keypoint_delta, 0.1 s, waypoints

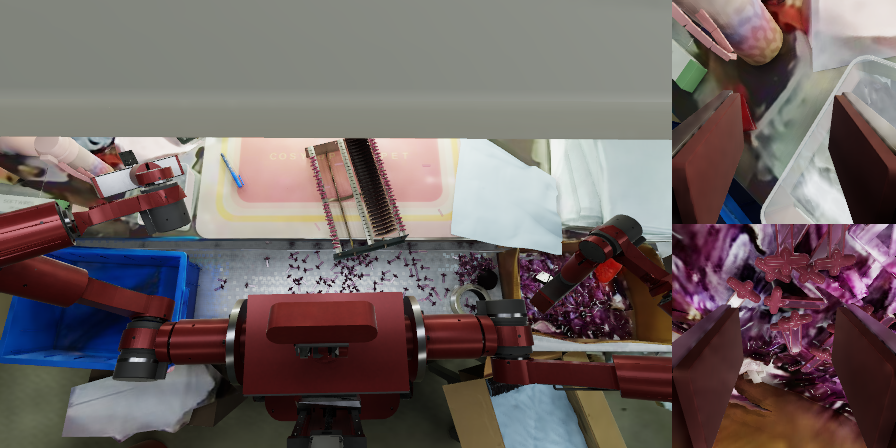R 585 949 62, 18 94 -29, 81 2 58, 36. L -480 727 330, -61 72 32, 75 41 51, 34. Base. Camera 1036, 0 96 28, 100 0 0

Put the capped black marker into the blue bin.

R500502500496499497504499503 L499500501497498497504502502 B500500500
